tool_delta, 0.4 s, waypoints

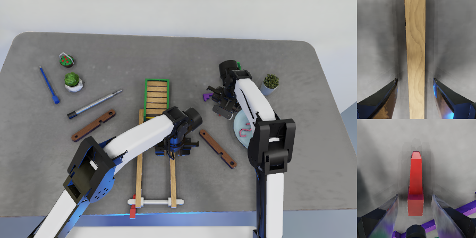R 251 827 526, 13 97 23, -87 0 50, 37. L 41 824 313, 0 100 0, 100 0 4, 41. Camera 842, 7 88 48, 100 -8 0

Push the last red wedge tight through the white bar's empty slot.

R486491497504494502463 L500500500500500500501
